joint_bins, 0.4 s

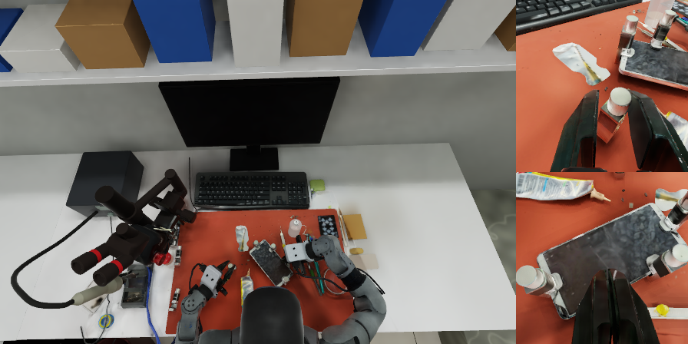R joints -45 -46 26 -13 13 27 79, 229 -39 70, -16 73 -67, 98 21 -1, 0. L joints 21 29 19 -45 -26 31 -37, 211 139 63, 73 -57 -37, -59 -80 7, 20. Camera 74 25 978, 47 3 -88, 2 -100 -2

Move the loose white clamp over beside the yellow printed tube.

125 121 136 128 136 126 120 1 128 127 127 131 129 125 128 131
